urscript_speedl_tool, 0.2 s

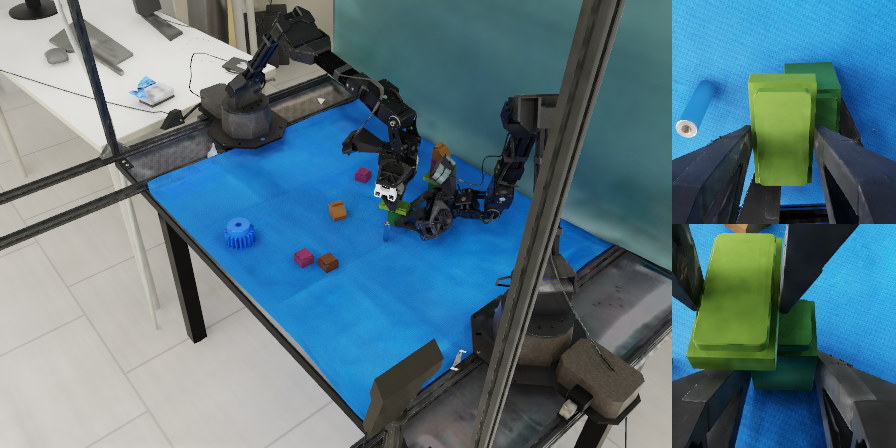R 146 873 1069, -84 43 34, 38 2 92, 31. L 127 822 1058, -2 100 0, 41 0 91, 31. Camera 891, 0 64 77, 100 0 0

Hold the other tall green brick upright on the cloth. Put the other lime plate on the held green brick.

speedl(in_tool([0.000, 0.000, 0.000, 0.00, 0.00, 0.00]), a=5) # right
rq_move(201) # right
speedl(in_tool([-0.008, 0.009, 0.015, 0.00, 0.00, 0.00]), a=5) # left
rq_move(200) # left
